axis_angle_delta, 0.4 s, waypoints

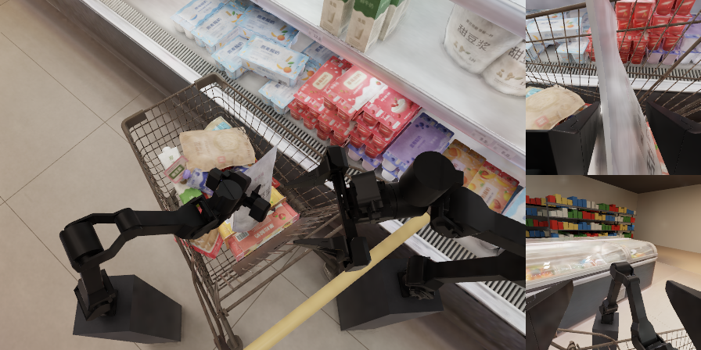R 43 -60 670, -7 100 2, 100 7 5, 85. L 289 8 254, 69 -53 -49, -62 -78 -3, 37. Camera -151 3 1206, 44 -3 -90, -6 -100 0

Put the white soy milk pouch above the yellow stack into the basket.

right position: 0.0 0.0 0.0; rotation: -0.46 -0.85 -0.25 0.1; gripper: 8.6
left position: -0.9 0.7 -0.8; rotation: 0.76 0.65 0.01 2.5; gripper: 0.0
